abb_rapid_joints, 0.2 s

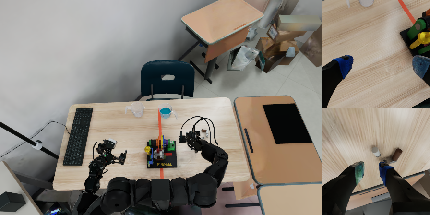R joints 47 33 -78 62 12 34 -54, 346 -234 64, 27 -32 -91, 96 -2 29, 22. L joints 32 -49 -19 113 -48 -20 37, 265 234 199, 67 -31 -67, -43 -90 -1, 91. Camera -87 -10 1242, 50 0 -87, -3 -100 -2
T_ROB_R: MoveAbsJ [47.3,32.9,-78.3,61.7,12.3,34.1,-54.4], vmax, fine, tool0;
T_ROB_R: g_MoveTo 22.4;
T_ROB_L: MoveAbsJ [32.1,-48.7,-18.7,113.4,-48.2,-19.5,36.9], vmax, fine, tool0;
T_ROB_L: g_MoveTo 90.9;

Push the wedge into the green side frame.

T_ROB_R: MoveAbsJ [46.9,31.1,-79.4,59.0,3.4,38.4,-51.0], vmax, fine, tool0;
T_ROB_R: g_MoveTo 23.0;
T_ROB_L: MoveAbsJ [32.2,-48.7,-18.7,113.4,-48.2,-19.5,36.9], vmax, fine, tool0;
T_ROB_L: g_MoveTo 91.8;
